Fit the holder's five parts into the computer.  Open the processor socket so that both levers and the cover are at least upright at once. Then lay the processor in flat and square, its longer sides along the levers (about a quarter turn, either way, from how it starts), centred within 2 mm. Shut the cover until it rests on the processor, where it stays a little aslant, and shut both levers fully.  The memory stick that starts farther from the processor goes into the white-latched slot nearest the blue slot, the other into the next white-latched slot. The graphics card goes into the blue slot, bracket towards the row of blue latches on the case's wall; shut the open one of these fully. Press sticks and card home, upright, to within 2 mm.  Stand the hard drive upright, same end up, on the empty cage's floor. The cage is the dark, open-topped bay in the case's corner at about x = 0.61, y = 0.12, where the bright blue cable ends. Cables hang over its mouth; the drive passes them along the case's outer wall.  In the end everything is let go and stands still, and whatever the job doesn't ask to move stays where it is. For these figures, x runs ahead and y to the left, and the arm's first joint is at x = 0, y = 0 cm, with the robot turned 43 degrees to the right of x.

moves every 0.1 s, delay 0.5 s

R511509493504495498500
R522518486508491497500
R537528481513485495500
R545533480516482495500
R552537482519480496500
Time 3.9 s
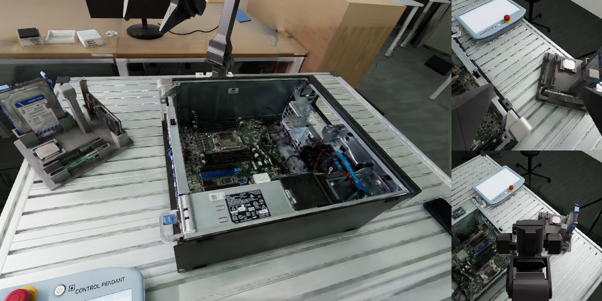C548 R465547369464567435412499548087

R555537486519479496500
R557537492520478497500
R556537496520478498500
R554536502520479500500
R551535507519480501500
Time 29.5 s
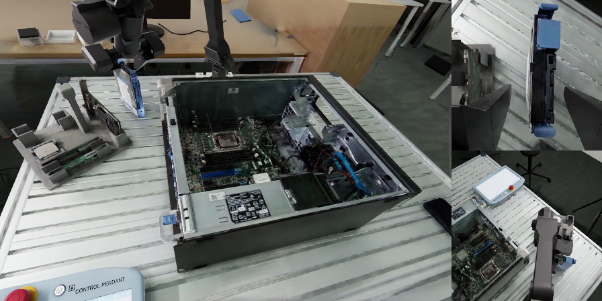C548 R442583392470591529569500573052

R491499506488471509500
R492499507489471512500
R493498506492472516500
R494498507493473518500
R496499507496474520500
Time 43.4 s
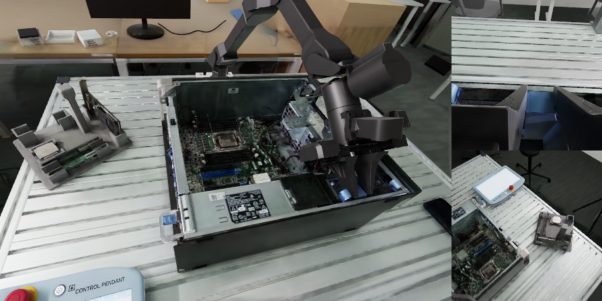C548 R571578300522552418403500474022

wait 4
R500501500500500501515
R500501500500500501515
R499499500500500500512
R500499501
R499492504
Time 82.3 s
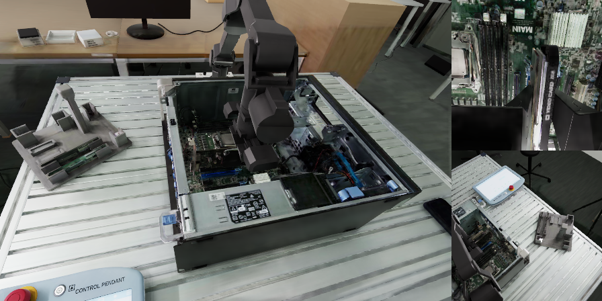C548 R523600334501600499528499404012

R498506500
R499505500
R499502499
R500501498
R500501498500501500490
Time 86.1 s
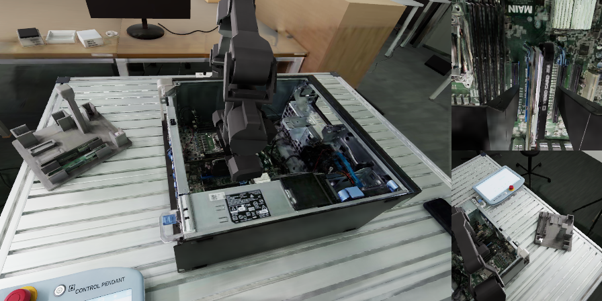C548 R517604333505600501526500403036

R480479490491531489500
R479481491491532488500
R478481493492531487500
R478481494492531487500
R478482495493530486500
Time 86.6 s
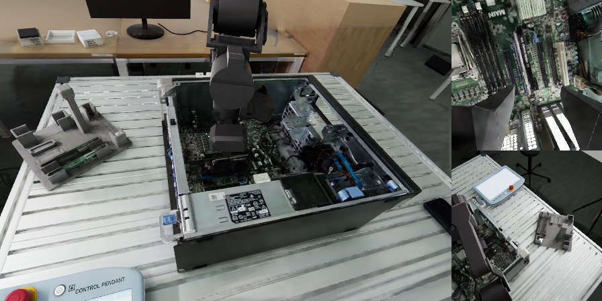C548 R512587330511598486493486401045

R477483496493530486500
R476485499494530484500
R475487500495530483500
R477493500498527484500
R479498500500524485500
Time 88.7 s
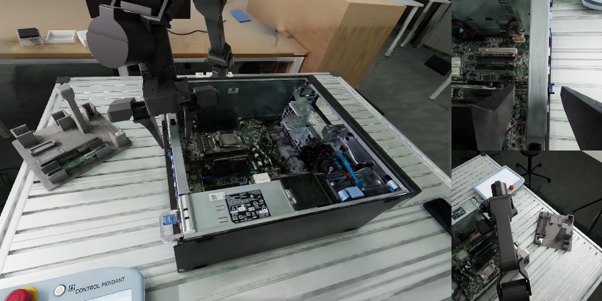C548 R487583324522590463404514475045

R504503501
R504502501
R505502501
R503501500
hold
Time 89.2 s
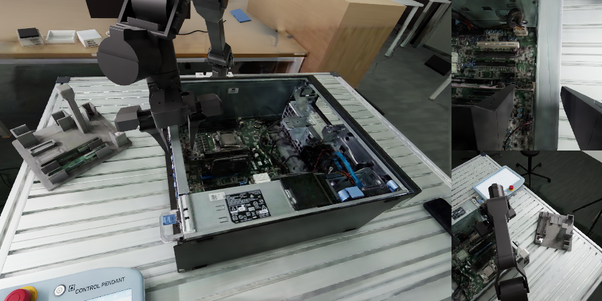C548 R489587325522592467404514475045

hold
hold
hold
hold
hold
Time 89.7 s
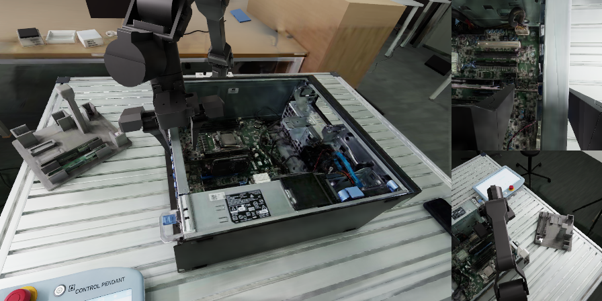C548 R490588325521592467404513475045

R495497499499499500500
R489494498
R488481499493501500500
R491470500488502501500
R489465502485503503500
R484463504485505505500
R466484502493513504500
R452504499501520503500
R445521500507524500500
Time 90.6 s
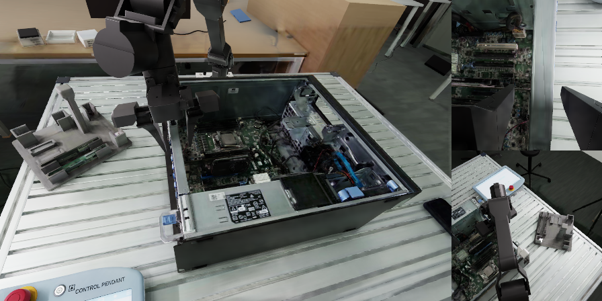C548 R487584325521590462404512474046

R444527501508525499500
R445529504508525498500
R445531507508525498500
R445530511507525499500
R446531513507526499500
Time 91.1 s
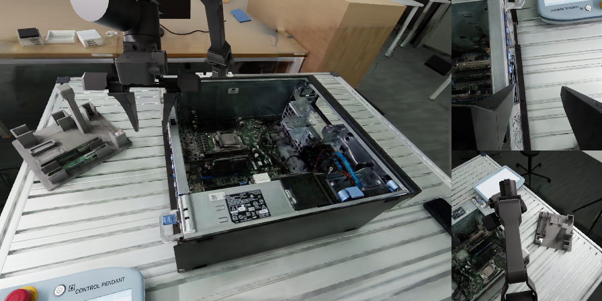C548 R473576325507586449400504493046

R450530515507524499500
R453527516506523500500
R463522515504518500500
R472517512503514500500
R485508507502507501500
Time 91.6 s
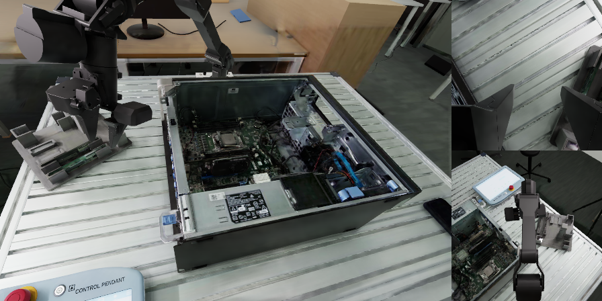C548 R446592328490592462407505536046

R494501502
hold
R498498500
hold
R498499501
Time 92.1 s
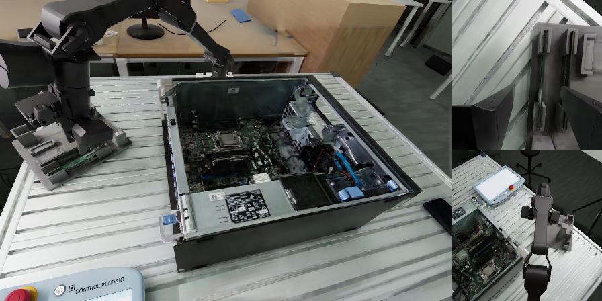C548 R428604335481595475423501564046

hold
hold
hold
hold
hold
hold
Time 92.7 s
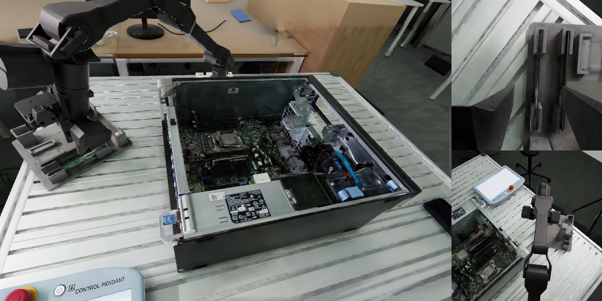C548 R427604335480595476423500564046

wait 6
R499509501501500499473
R497518503503500497473
R498522503503500497486
R500521501503500498507
R500517500
R501514500502500499500
R500508501
R500504500
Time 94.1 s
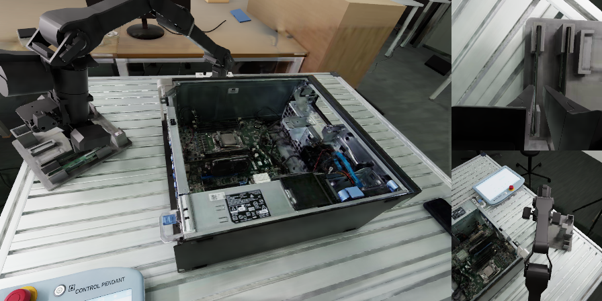C548 R427608336482596478424500565015

R500502500500500499484
R500501500500500499484
hold
hold
hold
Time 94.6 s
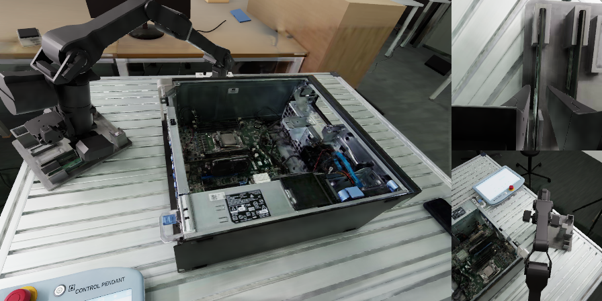C548 R427615336484597481424500564016

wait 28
R501494499499499501500
R500488499
R499483499498500502500
R499479499497500502500
R502479498496502502500
R504477496496502501500
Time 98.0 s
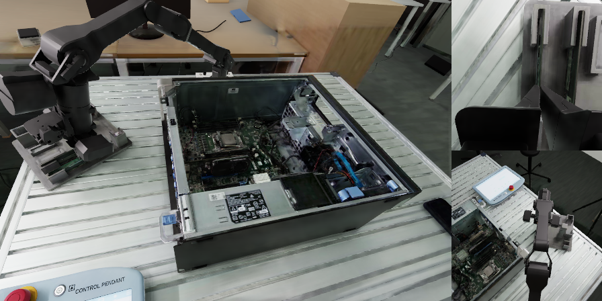C548 R427615336484597481424500564000

R513469492494506500500
R520461488492509500500
R531453484488512499500
R538450483487513498500
R543450484487514497500
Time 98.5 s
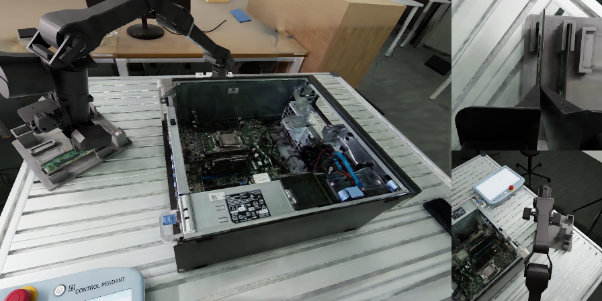C548 R427607336482596477424501565000

R546452485487514496500
R549456489488512494500
R551458492489511493500
R556464496492509493500
R560469499493507492500
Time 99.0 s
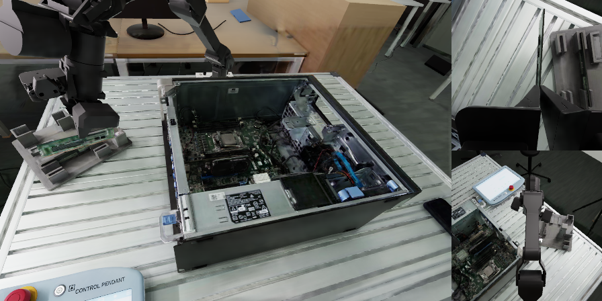C548 R441586329478591466437514576000

R563478504496505491500
R563485507499504491500
R564495511503502491500
R565502514505501491500
R560516519510501491500
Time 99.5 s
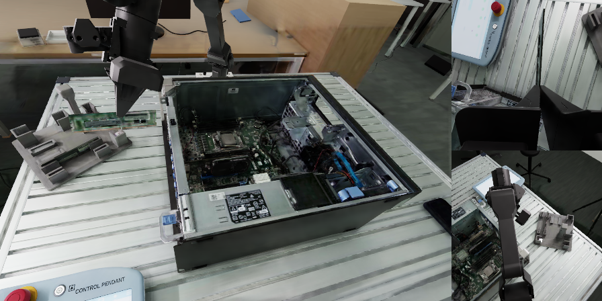C548 R471564324480586454456534583000

R555527523514502491500
R546538527518504494500
R538545529520505496500
R529549527520505499500
R523549523518505501500
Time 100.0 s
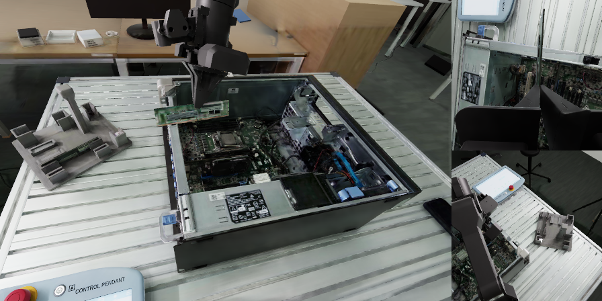C548 R499562329490591459464535586000

R514543513511503502500
R508538505506501502500
R500532499
R497530499
R497517499
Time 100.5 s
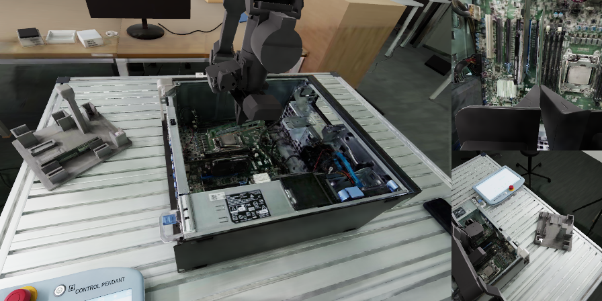C548 R520583343495599490473508596000

R499504499
hold
hold
hold
hold
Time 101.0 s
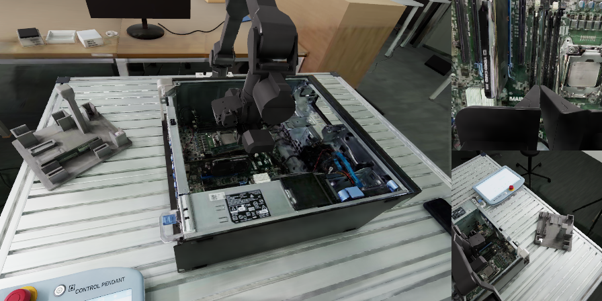C548 R522600345493600498475500597000

hold
hold
hold
R499508500
R496517500
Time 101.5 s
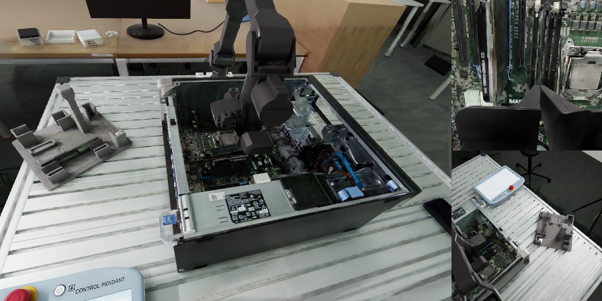C548 R522601345493600498475500597000

R498517499
R499512499
R501505499
R501503499
R500502499
R500502498
R500502498
R501501498
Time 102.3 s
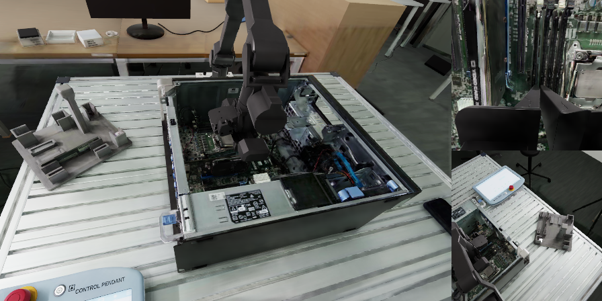C548 R521606345493600498474500597000

R500502499
R499502500
R497501500499501501500
R495501499
R495502498499501503500
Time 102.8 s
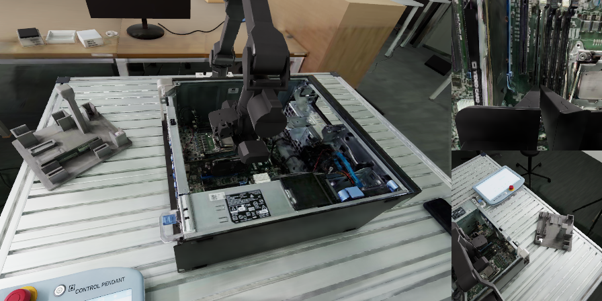C548 R521607344492600498474500597000

R497503498499501504500
R499504499499501504500
R499505499499501505500
R500505499499501505500
R500504499498500505500
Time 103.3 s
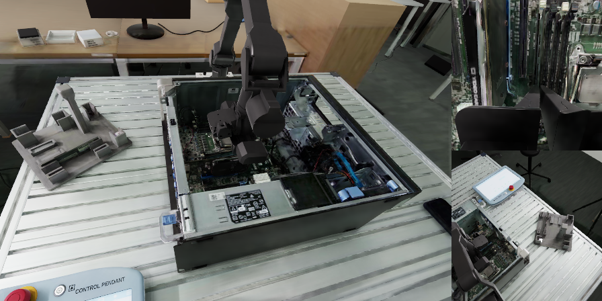C548 R520607344491600498475500597000

R499503500499500503500
R499503502500499502500
R499503502500498501500
R498504502500498502500
R499504503501498502500
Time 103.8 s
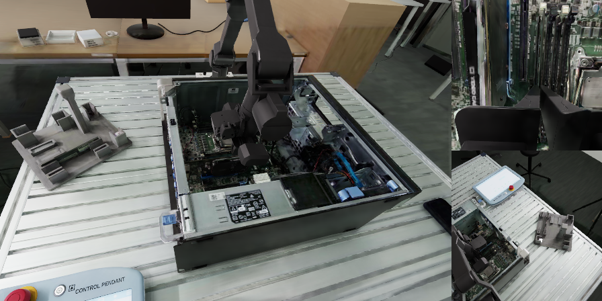C548 R520609344483598495476500597000

R499504503501498501500
R499504502500499501500
R499503500500501501500
R499502499
R499502499501503501500
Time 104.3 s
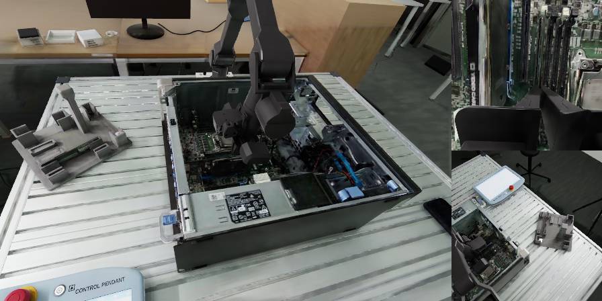C548 R520609344481598493473502596000

R500501498500503502500
R500502497500503502500
R500502498
hold
R500502499499500501500
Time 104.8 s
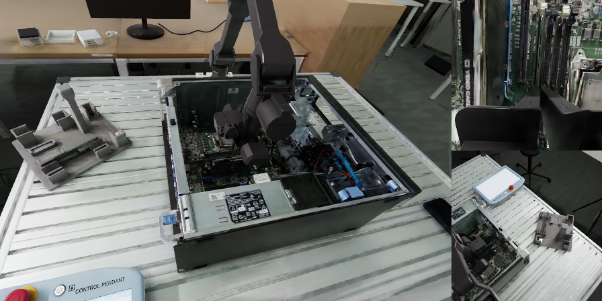C548 R520610344480598494473501596000

R500503501
R499504501499499501500
R499504501499499501500
R500504502
R500503501
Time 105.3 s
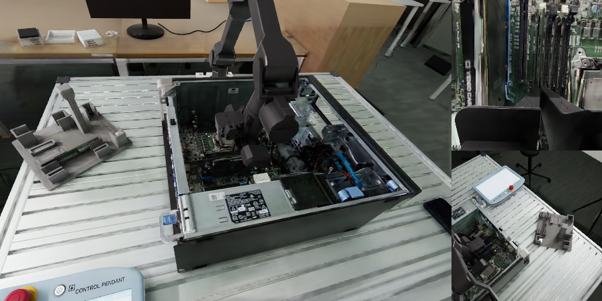C548 R520610344478597495475500597000

R499504501
R499504501
R499503501
R499503501
R499504501
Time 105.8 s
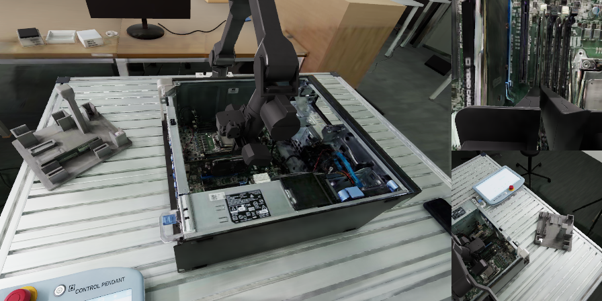C548 R520610344476597492474502597000

R499503501
R499504501
R499504501
R500501501
R500500500500500500500
R501500500
hold
R500500500500500500514
R500500500499500500512
R501494500500500500510
R502488501
R503476500
R504468500
R495460489495496499540
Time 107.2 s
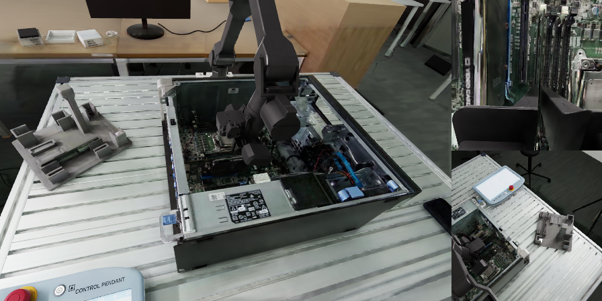C548 R520610344476597492474502597009

R485456479492493499540
R472457469488491500533
R465459466487490501512
R457463466487489503500
R452465467488489505500
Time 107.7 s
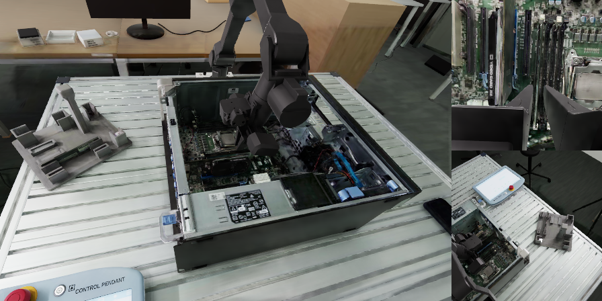C548 R521599343476597491473503596019

R447473472490489507500
R443479475492490509500
R439491481496491510500
R436500486499491510500
R435510491501491509500
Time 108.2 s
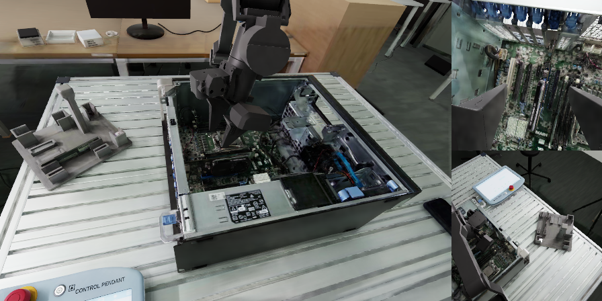C548 R505579328478592467457521588060

R436516494503492508500
R437521498504492507500
R439525501505492506500
R439527506505493506500
R440528509505494505500
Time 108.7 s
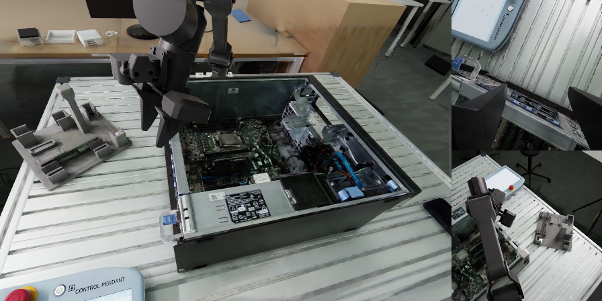C548 R474573318472585455440521577060

R442530513504494504500
R443531517504495503500
R448533520505496502500
R453533522505497501500
R465527519504499500500
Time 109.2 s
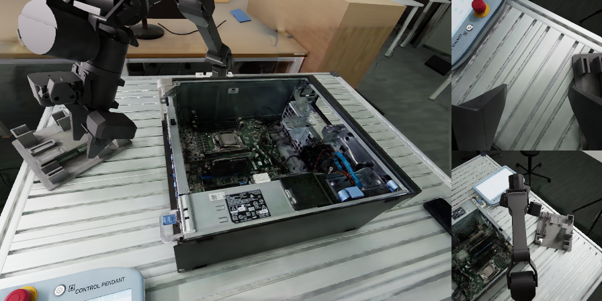C548 R443585318469585457428508569060

R473523517503500499500
R487512509
R496504502
hold
R502500499
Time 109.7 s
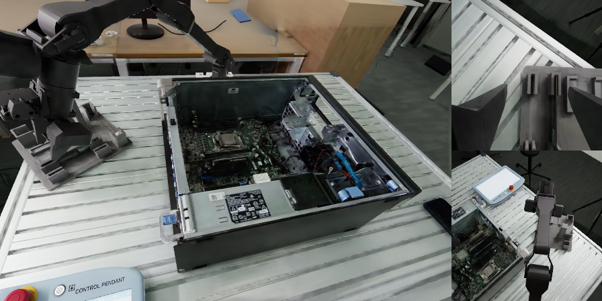C548 R417601328469587462423501564060

hold
hold
hold
hold
R503506505503500498460
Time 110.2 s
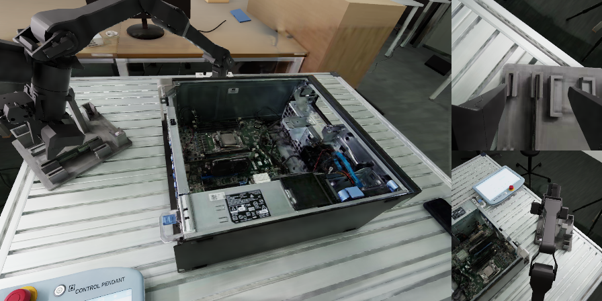C548 R412605331470588463423500564060

R506514511506500495460
R505519510506501495473
R502521506504501496495
R501517501502500498506
R501514501
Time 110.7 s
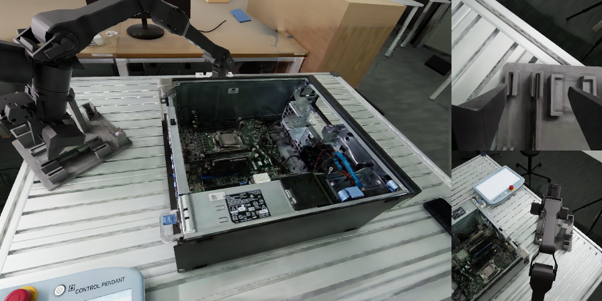C548 R412605331470588464423500564045

R501509501
R500506501
R500502500501500500485
R500501500501500499485
hold
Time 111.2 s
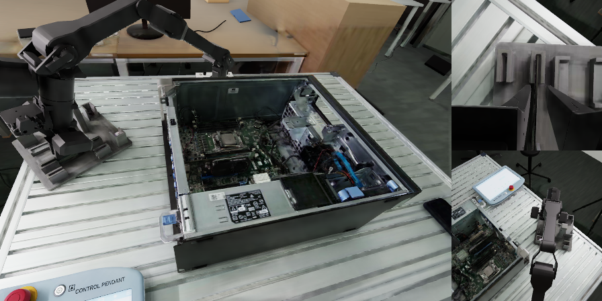C548 R414613335475592470424501565015

hold
hold
hold
hold
hold
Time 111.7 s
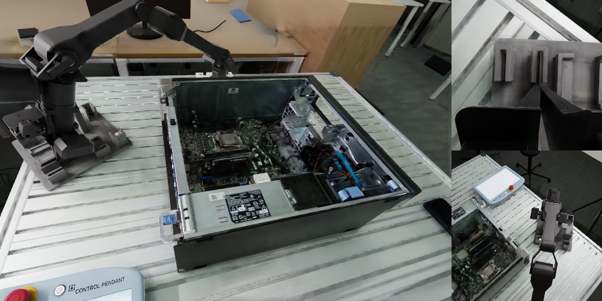C548 R414615334476593471424501565000

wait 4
R500495500499500501500
R499489501
R499484500498500501500
R498481499498500502500
R499483499498500502500
R500485499498500502500
R499489497497500502500
R498495495498500502500
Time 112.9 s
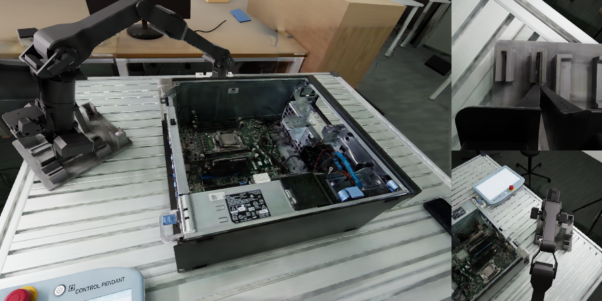C548 R414613335476592470424501565000

R499493488496500503500
R500488483494501504500
R510478477492503504500
R520470474490504502500
R532462474489505500500
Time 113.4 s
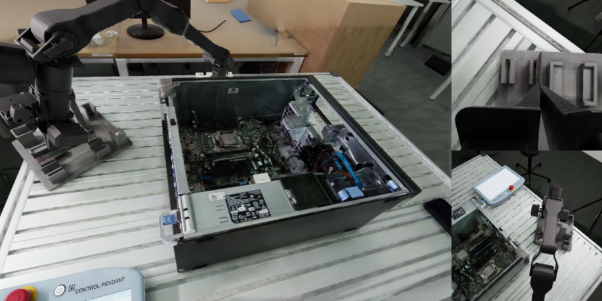C548 R414607334473590467424501565000

R539459475489506498500
R545457481490506496500
R549458485491506494500
R551459490492506493500
R552462493492507492500
